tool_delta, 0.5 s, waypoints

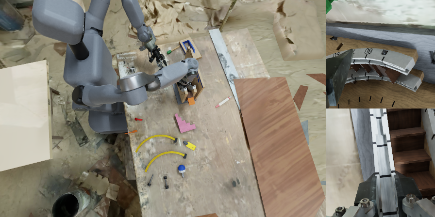R 144 983 418, 0 100 0, 97 0 23, 18. L 29 1022 606, 51 71 -49, 18 46 87, 81. Camera 1088, 1 96 26, 100 -1 0

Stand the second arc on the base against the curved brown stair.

R499503500499500501482 L500501500500500500499
